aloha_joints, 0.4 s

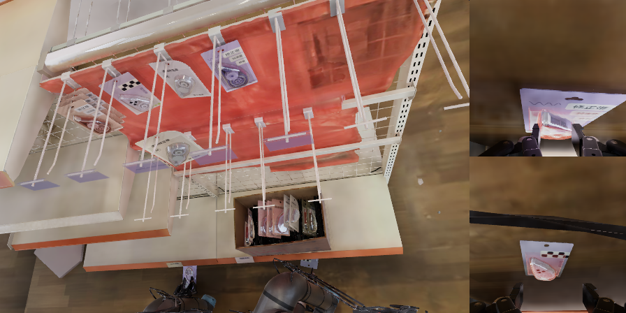R joints 149 40 68 -222 -139 59, 247 -21 -48, 78 -16 -60, 20 98 -1, 71. L joints 155 56 38 -224 -137 41, 227 638 -101, 84 9 -53, -11 99 0, 40. Camera 109 -233 1593, 42 29 -86, -2 -94 -33
[2.697, 0.977, 0.666, -3.906, -2.383, 0.719, 0.46, 2.593, 0.695, 1.187, -3.867, -2.423, 1.030, 0.81]

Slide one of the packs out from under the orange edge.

[2.702, 0.908, 0.793, -3.905, -2.344, 0.756, 0.88, 2.611, 0.750, 1.078, -3.762, -2.502, 1.126, 0.82]
